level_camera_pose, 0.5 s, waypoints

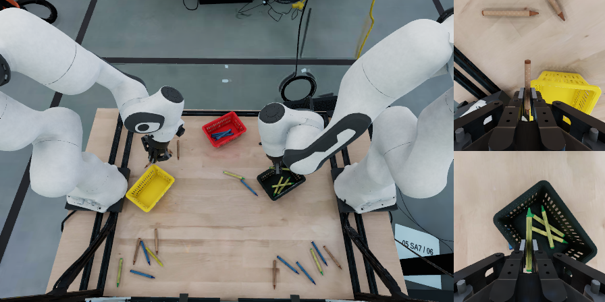R 187 914 379, 22 97 -7, -9 -5 -100, 7. L -285 912 411, -38 90 -21, 78 19 -60, 8. Camera 1016, -1 90 44, 100 1 0
R547729345522597493491495400007 L429728353462590479578519440008

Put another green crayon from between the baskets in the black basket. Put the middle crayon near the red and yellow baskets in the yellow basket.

R545739332525597496510493401000 L426729331453586478581531451000
